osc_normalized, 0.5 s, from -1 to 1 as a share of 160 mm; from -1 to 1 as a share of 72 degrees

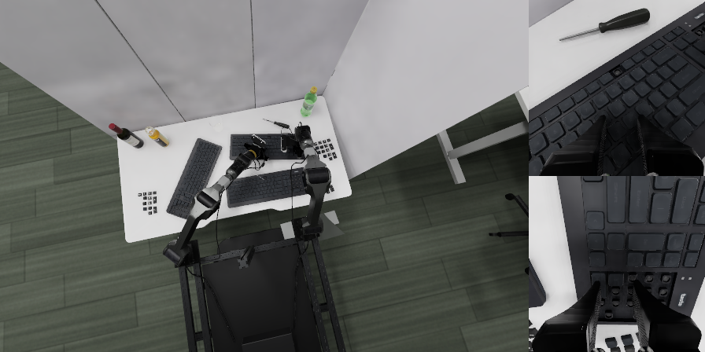R 408 -346 37, -4 0 -100, 98 -18 -4, 31. L 457 -166 25, 46 -48 -75, -72 -70 0, 31. Camera 49 -102 1230, 20 -4 -98, -19 -98 0

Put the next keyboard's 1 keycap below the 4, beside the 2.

[-0.001, -0.004, -0.049, 0.000, 0.000, 0.000, 0.36, 0.000, 0.000, 0.000, 0.000, 0.000, 0.000, 0.36]
